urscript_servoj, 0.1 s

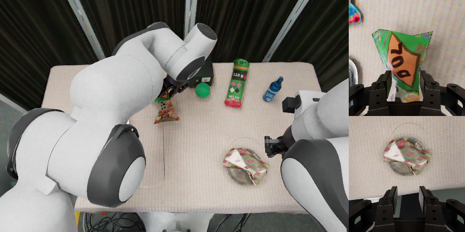R joints 18 -39 -16 -153 -10 114 -31, 341 -242 297, -2 1 -100, -7 -100 -1, 30. L joints -11 41 -13 -89 28 110 -99, 611 80 89, -14 37 -92, 28 -87 -40, 38. Camera 182 29 879, 39 1 -92, 5 -100 1
servoj([0.3166, -0.6723, -0.2728, -2.6635, -0.1762, 1.9858, -0.5403]) # right
rq_move(165) # right
servoj([-0.1913, 0.7204, -0.2324, -1.5496, 0.4838, 1.9193, -1.7360]) # left
rq_move(141) # left

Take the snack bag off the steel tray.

servoj([0.3423, -0.6651, -0.2984, -2.6640, -0.1998, 2.0129, -0.6461]) # right
rq_move(164) # right
servoj([-0.2203, 0.8188, -0.2069, -1.4560, 0.5032, 1.9071, -1.7698]) # left
rq_move(255) # left
